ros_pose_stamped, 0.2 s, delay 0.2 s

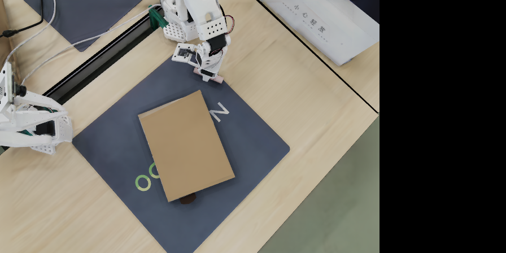R 138 -51 23, 0 2 -100, -46 89 1, 16. Camera 269 -275 616, -10 16 -98, 68 73 5
pose: {position: {x: 0.1378, y: -0.0510, z: 0.0227}, orientation: {x: -0.238, y: 0.971, z: 0.009, w: 0.005}}
gripper: {position: 0.0156}

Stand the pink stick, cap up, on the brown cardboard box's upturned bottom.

pose: {position: {x: 0.1486, y: -0.0617, z: 0.0817}, orientation: {x: -0.353, y: 0.931, z: -0.049, w: 0.076}}
gripper: {position: 0.0000}
